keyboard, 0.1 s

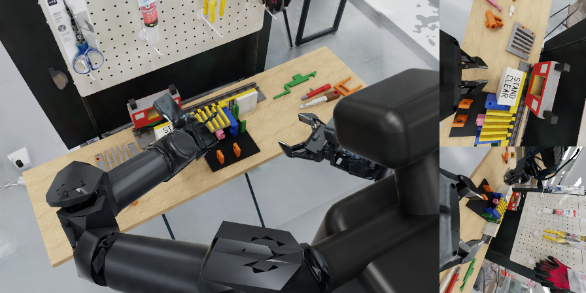R 189 849 635, -75 20 63, 59 -21 78, 91. L -101 895 586, -24 91 33, 74 -5 67, 28. Camera 1080, 0 83 56, 100 0 0

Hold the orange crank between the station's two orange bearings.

R> a4 f2 s8 i2 j2 L> a16 f1 s8 k1 q2 l1
